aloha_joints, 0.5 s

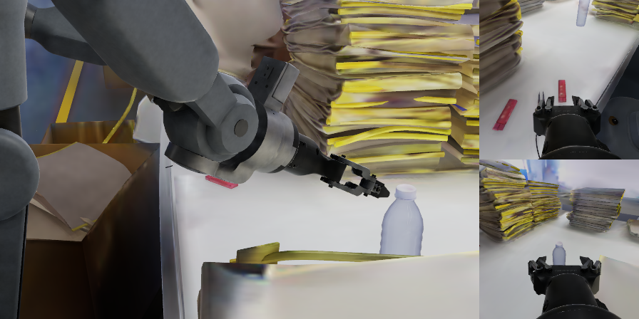R joints -61 -13 -26 115 84 20 6, 443 -421 228, 85 18 -50, 21 -98 0, 89. L joints 51 -41 7 -84 -16 19 48, 471 167 34, 25 -62 -74, -93 -38 0, 48. Camera -80 -1118 603, 41 83 -37, 90 -44 0
[0.897, -0.716, 0.125, -1.458, -0.283, 0.327, 0.829, 0.47, -1.060, -0.233, -0.451, 2.002, 1.463, 0.350, 0.104, 0.87]

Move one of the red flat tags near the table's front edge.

[0.872, -0.780, 0.157, -1.396, -0.243, 0.311, 0.807, 0.45, -1.060, -0.233, -0.451, 2.002, 1.463, 0.350, 0.104, 0.88]
